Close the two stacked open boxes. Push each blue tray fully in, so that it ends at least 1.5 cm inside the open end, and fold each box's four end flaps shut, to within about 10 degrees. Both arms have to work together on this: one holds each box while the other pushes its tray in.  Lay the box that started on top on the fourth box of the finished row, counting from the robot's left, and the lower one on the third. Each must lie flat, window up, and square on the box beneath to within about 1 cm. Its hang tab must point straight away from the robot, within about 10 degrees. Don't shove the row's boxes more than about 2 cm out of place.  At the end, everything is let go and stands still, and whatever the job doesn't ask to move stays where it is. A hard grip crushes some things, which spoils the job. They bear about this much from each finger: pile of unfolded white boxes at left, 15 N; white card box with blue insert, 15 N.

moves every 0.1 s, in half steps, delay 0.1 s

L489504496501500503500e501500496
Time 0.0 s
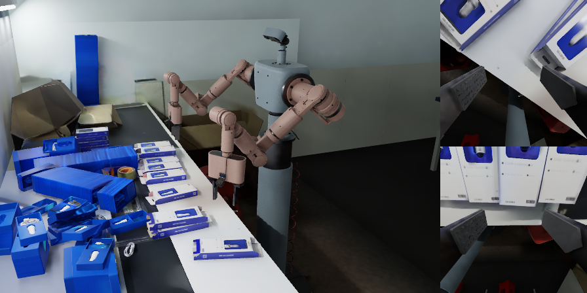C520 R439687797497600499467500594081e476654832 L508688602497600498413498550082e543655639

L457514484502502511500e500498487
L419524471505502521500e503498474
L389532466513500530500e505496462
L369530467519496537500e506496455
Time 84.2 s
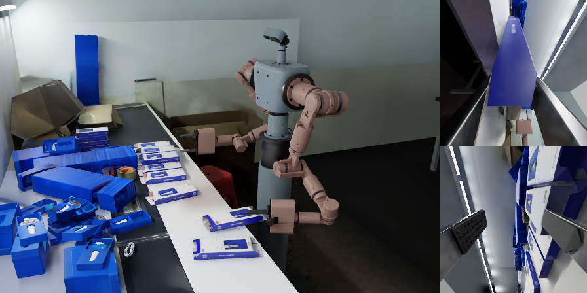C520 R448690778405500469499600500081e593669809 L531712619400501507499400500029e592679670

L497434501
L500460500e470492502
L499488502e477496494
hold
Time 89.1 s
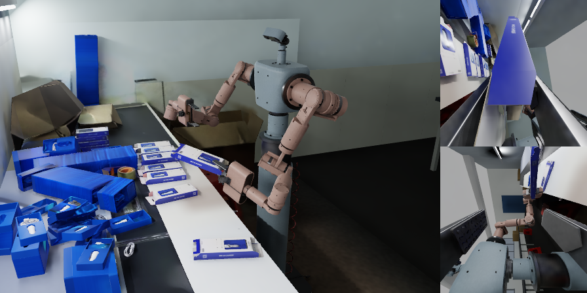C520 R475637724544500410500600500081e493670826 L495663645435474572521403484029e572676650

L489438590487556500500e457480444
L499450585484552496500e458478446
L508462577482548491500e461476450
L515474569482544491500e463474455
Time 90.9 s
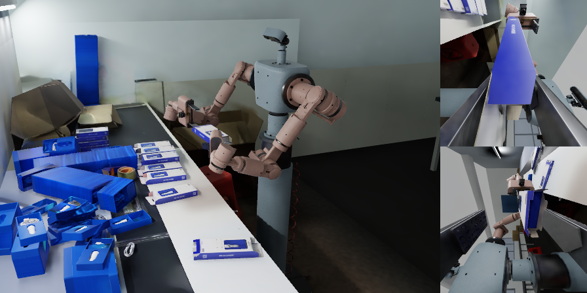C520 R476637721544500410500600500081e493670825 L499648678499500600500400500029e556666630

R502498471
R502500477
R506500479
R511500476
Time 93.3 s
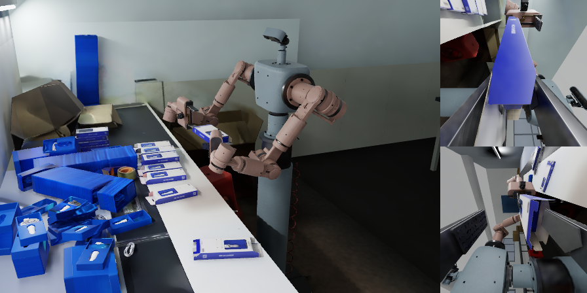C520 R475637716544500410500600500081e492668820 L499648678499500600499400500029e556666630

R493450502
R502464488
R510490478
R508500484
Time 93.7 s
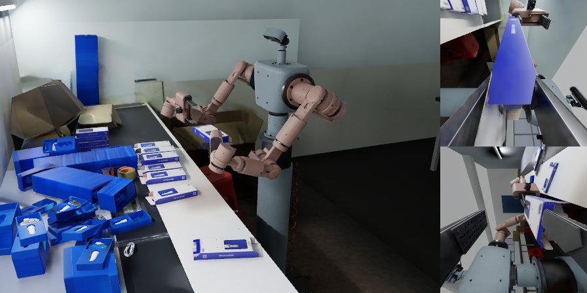C520 R474631716544500410500600500081e489666820 L499648678499500600499400500029e556666630

R505512491
R502524494
R501522496
R507514488
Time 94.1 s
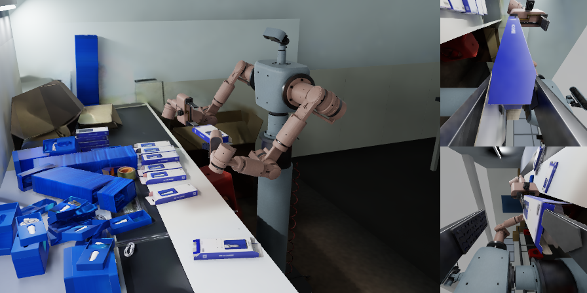C520 R475633714544500410499600500081e490667819 L499648678499500600499400500029e556666630

R510510478
R513508475
R509506480
R505502491
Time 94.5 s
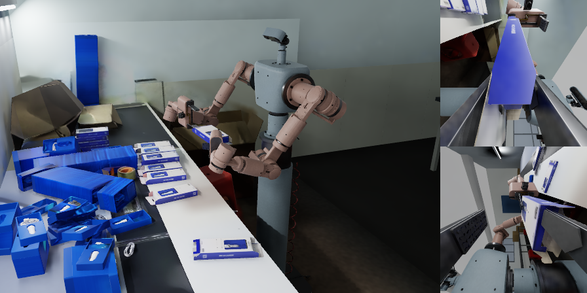C520 R477635710544500410500600500081e492668817 L499648678499500600499400500029e556666630

hold
R494502511
R490504522
R489506526
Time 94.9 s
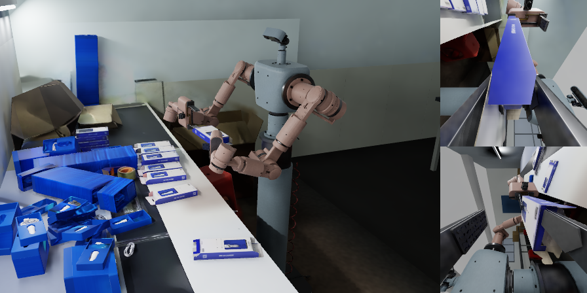C520 R477636710544500410500600500081e492668817 L499648678499501600500400501029e556666630

R487506525
R486506527
R486506527
R491504518
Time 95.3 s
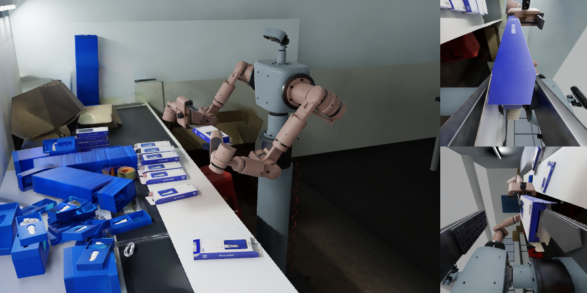C520 R474637715544500410500600500081e491668820 L499648678499501600500400501029e556666630

R487502502
R478502490
R473500486
R473498486
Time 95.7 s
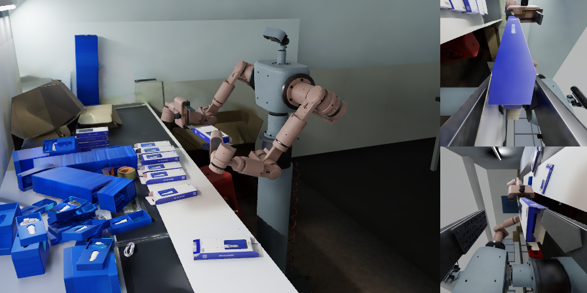C520 R470638716544500410500600500081e490667820 L499648678499501600500400501029e556666630

R475498487
R475500487
R475500487
R479498488
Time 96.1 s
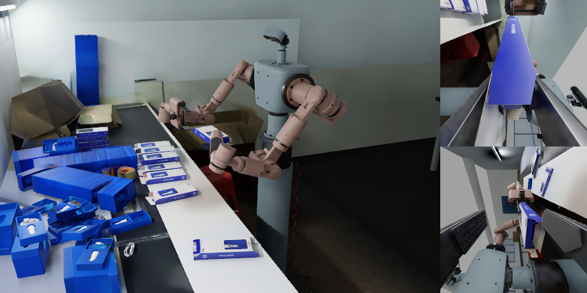C520 R465638713543500410500600500081e486664817 L499648678499501600500400501029e556666630

R495498483
R510500478
R514500479
R519500494
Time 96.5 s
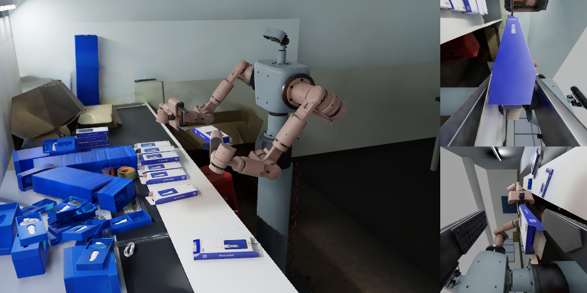C520 R464638710544500410500600500081e486663815 L499648678499501600500400501029e556666630

R526500505
R529502508
R523502508
R520502497
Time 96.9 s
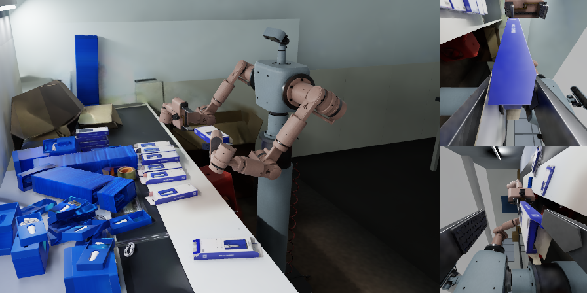C520 R470638710544500410500600500081e488665815 L499648678499501600499400501029e556666630

R520500486
R521500482
R516500486
R508500495
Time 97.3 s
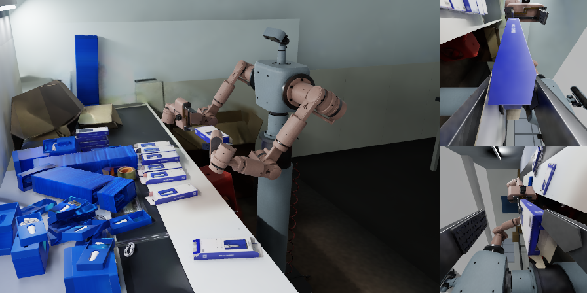C520 R473637708544500410500600500081e491667815 L499648678499501600500400501029e556666630

hold
R507500511
R511500521
R514500526
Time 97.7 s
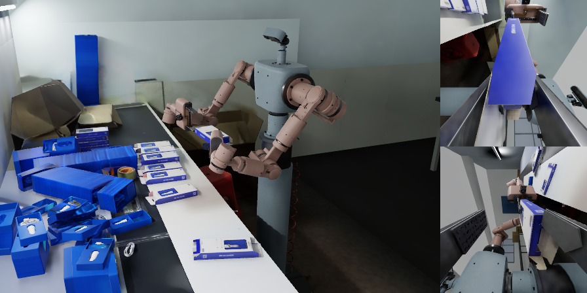C520 R475637708544500410500600500081e492668816 L499648678499500600500400500029e556666630

R512502526
R512502526
R514502526
R514500526
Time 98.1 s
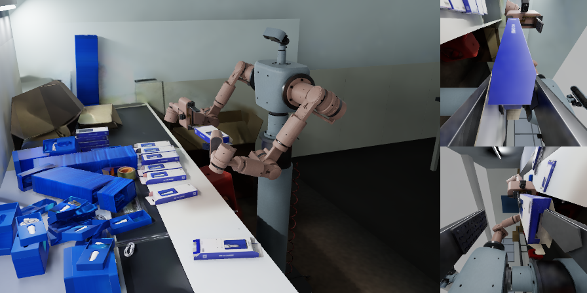C520 R478637714544500410500600500081e494670820 L499648678499500600500400500029e556666630

R514500526
R507502517
R510502512
R520500516
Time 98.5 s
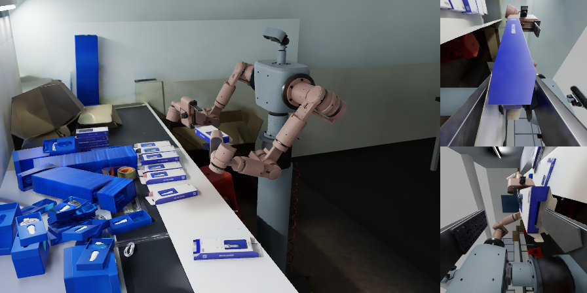C520 R480637718544500410500600500081e496671824 L499648678499500600500400500029e556666630

R523502519
R523502519
R523500519
R523502519
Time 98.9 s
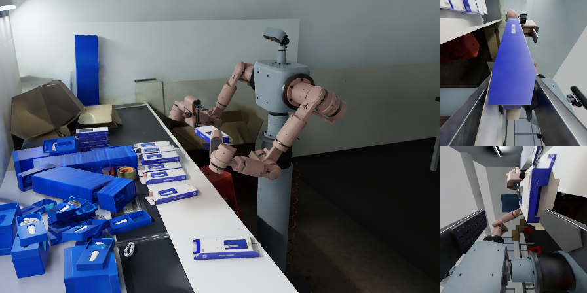C520 R485638722544501410500600500081e499673827 L499648678499500600500400500029e556666630

R516502514
R519502511
R524502511
R526502511
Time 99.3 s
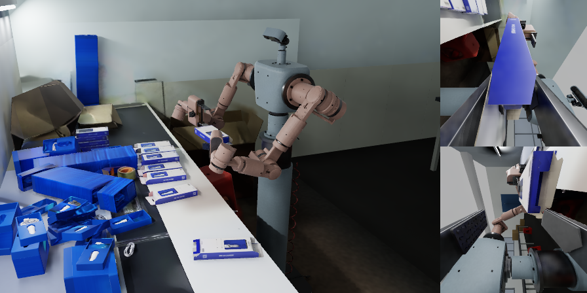C520 R489638724544501410500600500081e502675830 L499648678499500600500400500029e556666630

R525502513
R525502513
R518502509
R512500491
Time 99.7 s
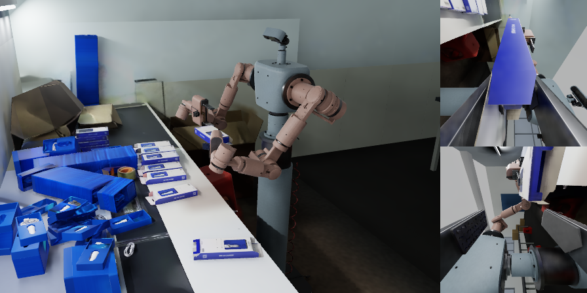C520 R494638727544501410500600500081e505677833 L499648678499500600500400500029e556666630

R510500478
R507500479
R493500483
R481498482
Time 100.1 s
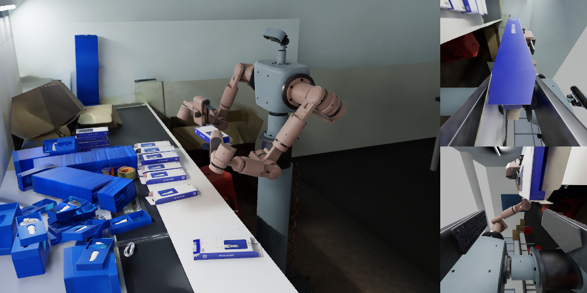C520 R495638724544500410500600500081e506677831 L499648678499500600500400500029e556666630

R476498483
R481498487
R490498481
R499500474
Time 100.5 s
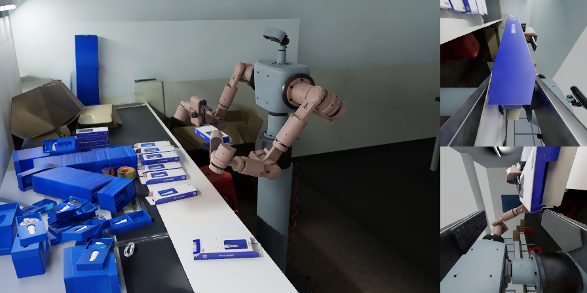C520 R492638721544500410500600500081e503676828 L499648678499500600500400500029e556666630

R502500471
R501498479
R499498491
hold
